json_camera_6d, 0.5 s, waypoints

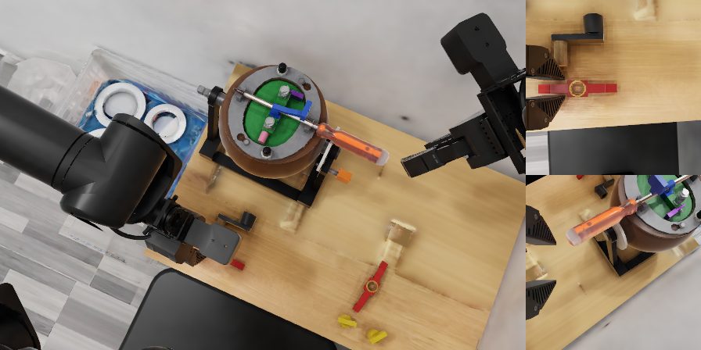R 232 -24 670, -25 18 95, 84 -46 30, 43. L -111 131 845, 16 30 94, -45 87 -20, 19. Camera 884, 0 -23 -97
{"right": {"position": [0.232, -0.024, 0.670], "rotation": [-0.489, -0.871, 0.040, 0.836, -0.456, 0.304], "gripper": 0.043}, "left": {"position": [-0.111, 0.131, 0.845], "rotation": [0.881, 0.388, -0.271, -0.445, 0.873, -0.198], "gripper": 0.019}}

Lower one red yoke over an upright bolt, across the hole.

{"right": {"position": [0.232, -0.024, 0.670], "rotation": [-0.490, -0.871, 0.040, 0.836, -0.456, 0.305], "gripper": 0.044}, "left": {"position": [-0.113, 0.136, 0.859], "rotation": [0.885, 0.381, -0.268, -0.438, 0.877, -0.200], "gripper": 0.019}}
